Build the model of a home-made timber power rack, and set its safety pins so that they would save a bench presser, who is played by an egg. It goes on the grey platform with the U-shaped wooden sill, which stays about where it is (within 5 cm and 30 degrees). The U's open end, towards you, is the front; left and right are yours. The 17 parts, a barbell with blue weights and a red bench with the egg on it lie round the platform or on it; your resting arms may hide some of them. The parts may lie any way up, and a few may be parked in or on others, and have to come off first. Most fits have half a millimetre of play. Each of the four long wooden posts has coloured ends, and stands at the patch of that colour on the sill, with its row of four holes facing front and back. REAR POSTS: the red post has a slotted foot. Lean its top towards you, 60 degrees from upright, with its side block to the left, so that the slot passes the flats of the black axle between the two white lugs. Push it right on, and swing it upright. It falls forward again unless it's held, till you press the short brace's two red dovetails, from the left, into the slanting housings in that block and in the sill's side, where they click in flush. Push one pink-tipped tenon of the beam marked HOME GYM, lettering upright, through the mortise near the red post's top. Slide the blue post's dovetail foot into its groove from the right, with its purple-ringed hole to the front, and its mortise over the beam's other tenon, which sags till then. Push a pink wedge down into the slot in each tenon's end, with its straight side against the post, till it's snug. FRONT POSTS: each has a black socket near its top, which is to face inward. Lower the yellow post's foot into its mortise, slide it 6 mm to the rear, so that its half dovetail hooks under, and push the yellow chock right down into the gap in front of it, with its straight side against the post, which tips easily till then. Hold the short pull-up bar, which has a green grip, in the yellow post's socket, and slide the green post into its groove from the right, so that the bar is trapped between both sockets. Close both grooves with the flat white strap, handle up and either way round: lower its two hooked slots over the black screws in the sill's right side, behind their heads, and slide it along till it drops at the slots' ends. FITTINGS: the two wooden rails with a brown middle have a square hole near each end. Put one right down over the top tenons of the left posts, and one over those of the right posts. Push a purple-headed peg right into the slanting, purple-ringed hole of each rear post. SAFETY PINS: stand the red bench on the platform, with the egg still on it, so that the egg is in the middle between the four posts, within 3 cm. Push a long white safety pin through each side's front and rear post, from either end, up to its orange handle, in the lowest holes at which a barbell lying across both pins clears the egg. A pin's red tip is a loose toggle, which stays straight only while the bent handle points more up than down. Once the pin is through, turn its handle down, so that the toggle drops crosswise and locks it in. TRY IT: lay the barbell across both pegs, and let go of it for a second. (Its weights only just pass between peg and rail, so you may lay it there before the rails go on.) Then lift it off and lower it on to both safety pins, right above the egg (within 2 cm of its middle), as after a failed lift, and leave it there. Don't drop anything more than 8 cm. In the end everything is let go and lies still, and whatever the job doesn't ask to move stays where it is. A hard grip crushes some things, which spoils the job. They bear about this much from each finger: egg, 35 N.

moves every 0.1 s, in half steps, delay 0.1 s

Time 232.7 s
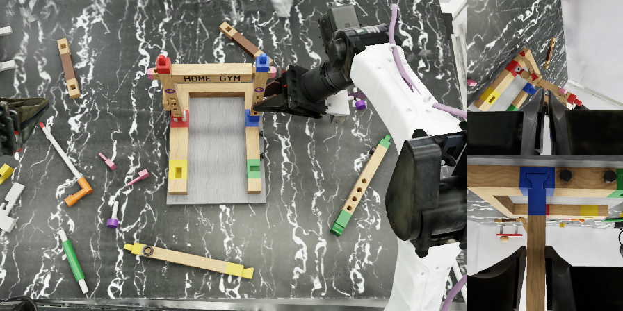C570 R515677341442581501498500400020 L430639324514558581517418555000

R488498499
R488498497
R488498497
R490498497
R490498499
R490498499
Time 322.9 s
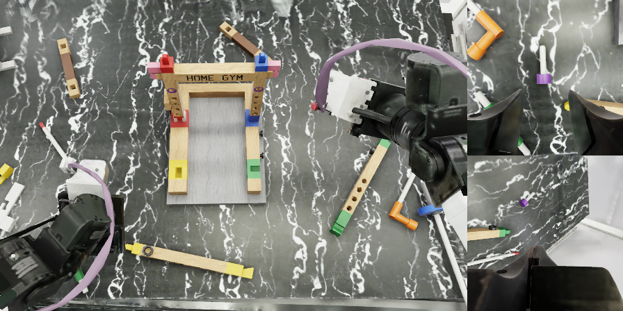C570 R563648328485572568536440572000 L446690288506579560600497494048

R547438478528542543500 L492508496
R545440478530542541500 L494506496
R528436493530530531500 L498502498
R522436495531526528500
R518436499531524524500
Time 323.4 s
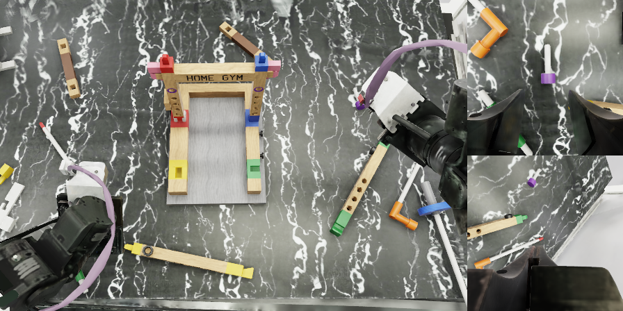C570 R572650321489570571563450559000 L445691287504580561600499494048

R522438495529524525500
R516432501531518518500
R512430505531516514500
R510434505531514512500
R510436505531514510500
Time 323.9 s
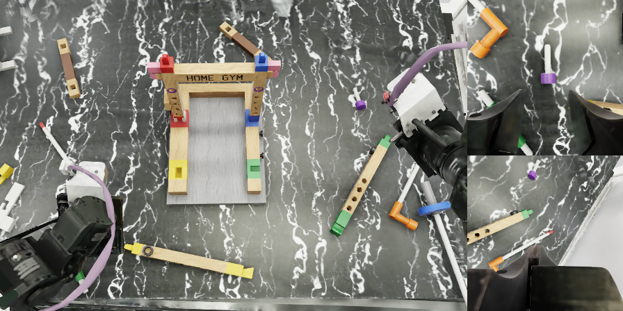C570 R576652317491568572576457550000 L445691287504580561600499494048

R512434505531512510500
R512432507531512510500
R512432509530512508500
R510434509530510506500
R505432514530506504500
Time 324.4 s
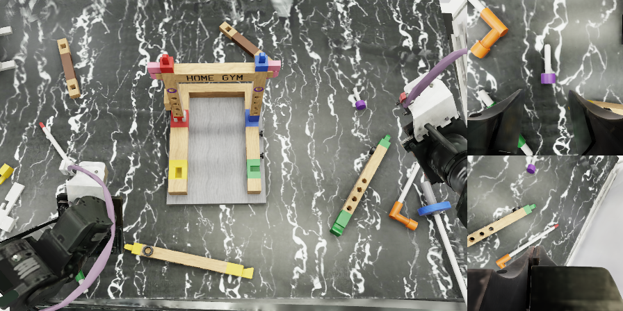C570 R579653314493568573582462543000 L445691287504580561600499494048

R503430518530504500500
R501428520530502498500
R501428520530500498500
R501428520530500496500
R501432520528500497500
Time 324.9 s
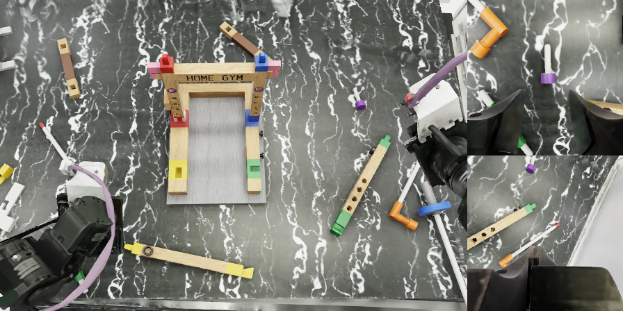C570 R579651314493565576584462540000 L445691287504580560600499494048

R501448518522500497500
R501466516512500497500
R501480512506500500500
R500486506
R500492504
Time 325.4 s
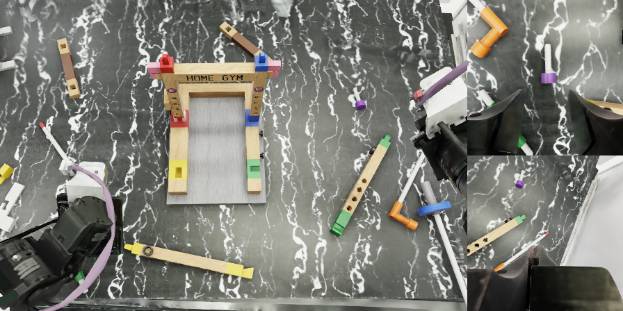C570 R579644316494557582583457535000 L444691287504580560600499494048

hold
R500506500
R500506498
R500506498
R500504498
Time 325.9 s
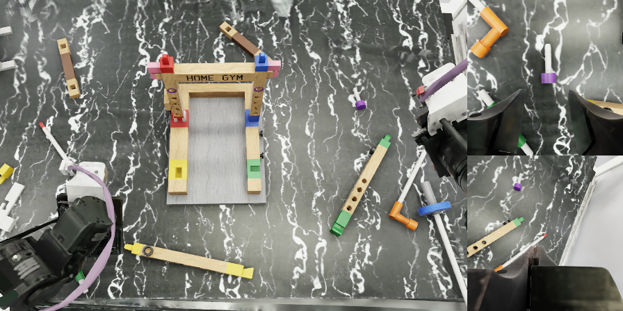C570 R579644317494557582583458536000 L444691287504580560600499494048

R500504498
R500504498
R500504498
R500502496
R500502498
R500502498 L500510504
L501520510
L501528514
L501532514
L499528512
L501522512
L503516514506500496500
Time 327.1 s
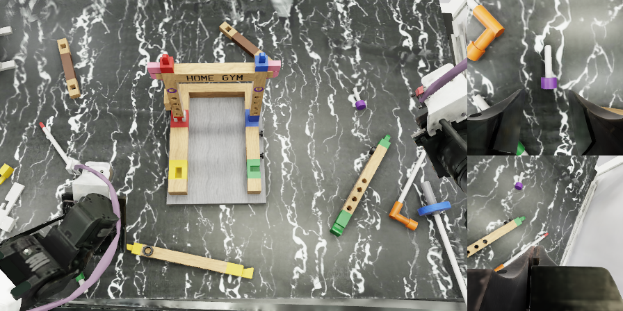C570 R579644316494558582583458536000 L445695289504581559600500494048

L501518512
L499522510
L499522510
L499520510
L496516508
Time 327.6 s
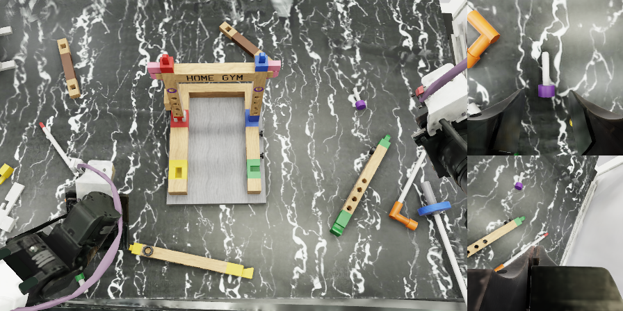C570 R579644316494558582583458536000 L445698290504580559600500494048

L496510506
L496508504
L496508502
L494508500
L494510500
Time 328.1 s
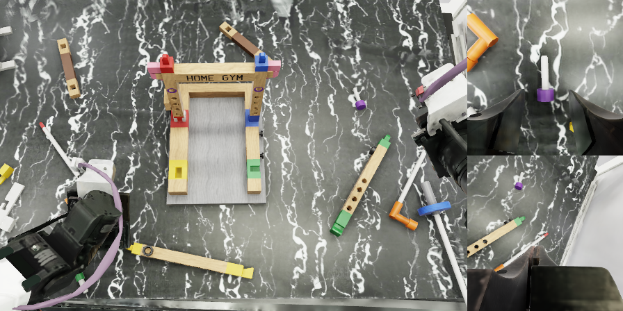C570 R579644316494558582583458536000 L446698290504580560600499494048

L494508500
hold
hold
L502498502500500500460
L500500500500500500460
